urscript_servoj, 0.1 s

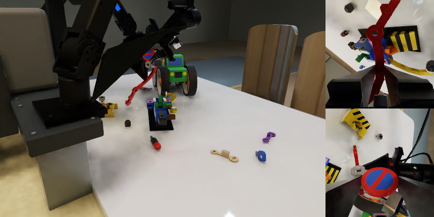R joints 18 121 87 -51 -47 13, 349 -10 246, -19 73 -66, 0 67 74, 51. L joints -12 128 74 -25 45 33, 364 45 136, -6 -70 -71, 74 44 -51, 15. Camera -146 -737 383, 56 74 -37, 79 -61 0
servoj([0.3117, 2.1157, 1.5192, -0.8982, -0.8180, 0.2292]) # right
rq_move(102) # right
servoj([-0.2038, 2.2344, 1.2927, -0.4444, 0.7936, 0.5843]) # left
rq_move(211) # left

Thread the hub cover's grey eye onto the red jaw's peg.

servoj([0.3171, 2.1268, 1.5320, -0.8779, -0.8032, 0.2734]) # right
rq_move(135) # right
servoj([-0.2036, 2.2344, 1.2927, -0.4445, 0.7963, 0.5852]) # left
rq_move(255) # left
